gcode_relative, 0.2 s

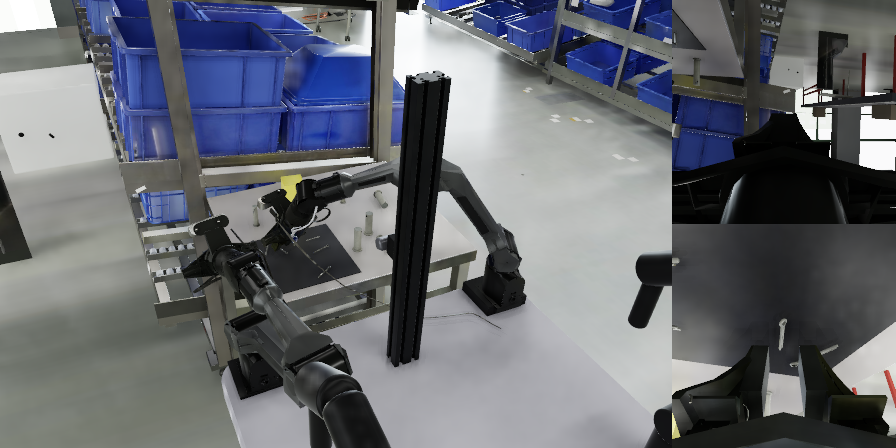R 311 142 27, 48 20 -86, -37 93 1, 22. L 185 337 135, 89 16 -42, -18 98 -3, 0. Camera -811 448 870, 77 -31 -56, -38 -93 0

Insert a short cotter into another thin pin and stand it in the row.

T1 G91 G1 X-0.1 Y-0.6 Z0.3 A0.0 B0.0 C0.0 S22.2
T2 G91 G1 X0.0 Y0.0 Z0.0 A0.0 B0.0 C0.0 S0.1
